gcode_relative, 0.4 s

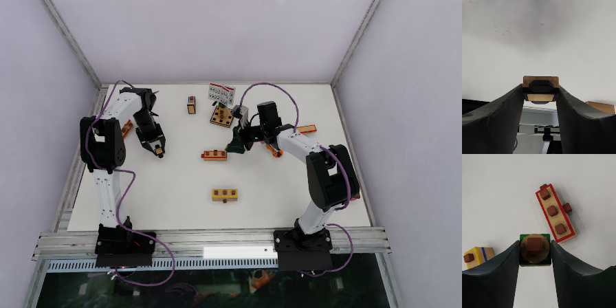R 324 -56 123, 16 87 -46, 84 -36 -39, 31. L 344 226 54, -22 -10 -97, 41 -91 0, 31. Camera -154 -36 928, 48 -3 -88, -2 -100 2

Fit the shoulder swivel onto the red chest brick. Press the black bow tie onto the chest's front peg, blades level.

T1 G91 G1 X3.8 Y8.6 Z-23.1 A3.1 B-10.6 C7.9 S0.0
T2 G91 G1 X0.0 Y0.0 Z0.0 A0.0 B0.0 C0.0 S0.0
